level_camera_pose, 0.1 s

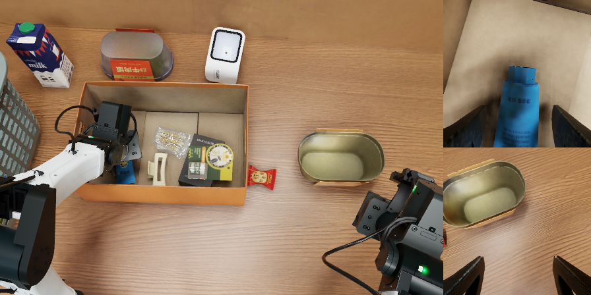R 301 707 151, 22 82 53, 92 1 -39, 60. L -245 893 348, -10 90 42, 97 1 23, 53. Camera 923, 0 93 36, 100 0 0
R575677288522582553592501461060 L439723337490590542597501523053

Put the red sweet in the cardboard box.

R575677288522582552592501461060 L440714338491588547598500518053
